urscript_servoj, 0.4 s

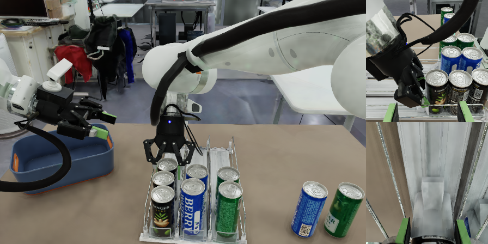R joints 35 33 6 -85 16 100 41, 417 53 68, -44 4 -89, -8 -100 -1, 47. L joints -14 -13 17 -142 -70 102 131, 417 193 217, -4 -94 -34, -100 4 0, 63. Camera -153 20 558, 87 -1 -49, 0 -100 1
servoj([0.6194, 0.5779, 0.1059, -1.4910, 0.2731, 1.7370, 0.7220]) # right
rq_move(109) # right
servoj([-0.2424, -0.2186, 0.2952, -2.4856, -1.2149, 1.7755, 2.2833]) # left
rq_move(59) # left

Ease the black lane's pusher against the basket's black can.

servoj([0.6211, 0.5692, 0.1057, -1.4665, 0.2645, 1.7046, 0.7365]) # right
rq_move(63) # right
servoj([-0.2471, -0.2146, 0.2983, -2.4825, -1.2174, 1.7754, 2.2826]) # left
